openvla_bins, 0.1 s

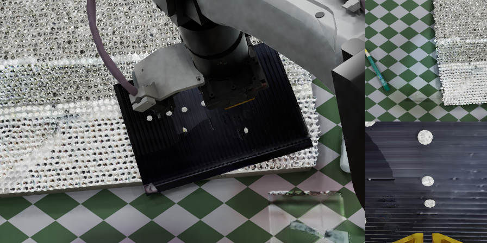R 57 -40 728, 21 34 92, -29 -87 39, 4. L -267 -88 472, 0 -9 100, 100 -2 0, 94. Camera 718, -1 -38 -93

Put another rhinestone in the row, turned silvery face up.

128 129 130 128 128 128 3 128 128 128 128 128 128 255
